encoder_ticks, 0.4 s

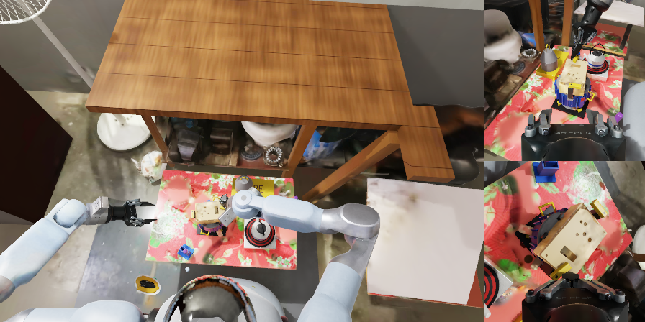R joints 13 61 -70 102 -14 -24 -47, 445 50 185, 27 33 -91, 56 71 42, 0. L joints -13 2 72 -100 -49 -6 49, 369 309 270, 26 -69 -67, -94 -35 0, 60. Camera 75 -31 1362, 45 1 -89, 6 -100 2
2191,2737,1247,3207,1887,1770,1511,0,1899,2075,2871,912,1489,1985,2602,60

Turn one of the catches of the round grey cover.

2188,2741,1262,3207,1887,1773,1497,0,1899,2075,2871,912,1489,1985,2602,60
